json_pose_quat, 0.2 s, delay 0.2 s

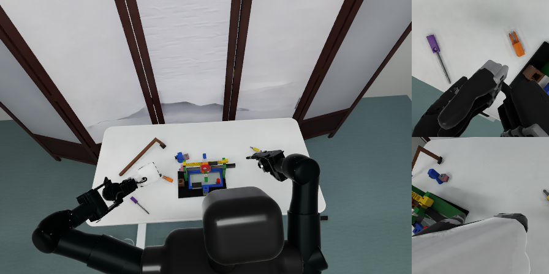R 502 -198 124, 43 67 -60, 51 -73 -45, 46, tips -18 133 188, -13 188 188, -25 143 149, -46 148 144, -68 151 138. L 386 281 140, 5 5 -100, 55 -83 -1, 35, tips 44 115 189, 44 187 194, 49 130 149, 69 134 140, 89 138 129. Camera -104 41 1182, 57 -2 -82, -4 -100 -1
{"right": {"position": [0.502, -0.198, 0.124], "rotation": [0.320, -0.878, -0.176, -0.309], "gripper": 0.046, "thumb": [-0.018, 0.133, 0.188], "index": [-0.013, 0.188, 0.188], "middle": [-0.025, 0.143, 0.149], "ring": [-0.046, 0.148, 0.144], "little": [-0.068, 0.151, 0.138]}, "left": {"position": [0.386, 0.281, 0.140], "rotation": [0.015, -0.957, -0.287, -0.031], "gripper": 0.035, "thumb": [0.044, 0.115, 0.189], "index": [0.044, 0.187, 0.194], "middle": [0.049, 0.130, 0.149], "ring": [0.069, 0.134, 0.140], "little": [0.089, 0.138, 0.129]}}

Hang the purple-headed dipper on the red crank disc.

{"right": {"position": [0.564, -0.259, 0.080], "rotation": [0.159, -0.884, -0.330, -0.290], "gripper": 0.052, "thumb": [-0.018, 0.134, 0.188], "index": [-0.013, 0.187, 0.188]}, "left": {"position": [0.351, 0.361, 0.088], "rotation": [0.009, -0.924, -0.381, -0.013], "gripper": 0.041, "thumb": [0.044, 0.116, 0.189], "index": [0.044, 0.186, 0.194], "middle": [0.049, 0.130, 0.148]}}
